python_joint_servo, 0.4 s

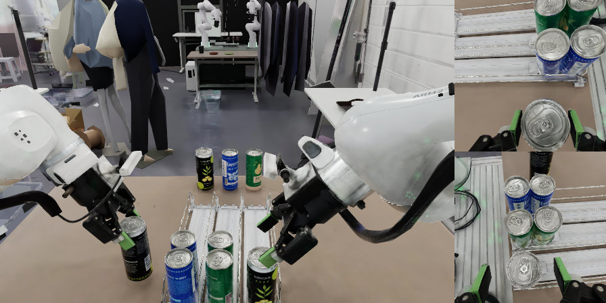R joints 50 -35 -10 -159 46 146 -81, 299 -74 175, 3 67 -74, 100 -4 0, 77. L joints -45 -27 25 -151 -25 135 89, 373 180 140, -2 -53 -85, -100 4 0, 58. Camera -140 -21 567, 90 1 -43, 1 -100 -1
right.servo_j([0.868, -0.604, -0.175, -2.771, 0.809, 2.547, -1.416])
right.gripper.move(0.077)
left.servo_j([-0.785, -0.474, 0.439, -2.637, -0.444, 2.349, 1.548])
left.gripper.move(0.058)

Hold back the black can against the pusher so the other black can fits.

right.gripper.move(0.078)
left.servo_j([-0.767, -0.539, 0.343, -2.455, -0.378, 2.145, 1.352])
left.gripper.move(0.018)
